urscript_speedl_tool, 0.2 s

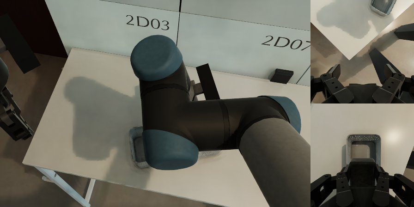R 82 625 289, 29 96 6, 18 0 -98, 44. L -243 454 227, 2 100 0, 59 -1 -81, 85. Camera 754, 0 88 48, 100 0 0

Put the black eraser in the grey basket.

speedl(in_tool([-0.010, 0.004, 0.051, 0.00, 0.00, 0.00]), a=5) # right
rq_move(240) # right
speedl(in_tool([0.000, 0.000, 0.000, 0.00, 0.00, 0.00]), a=5) # left
rq_move(0) # left
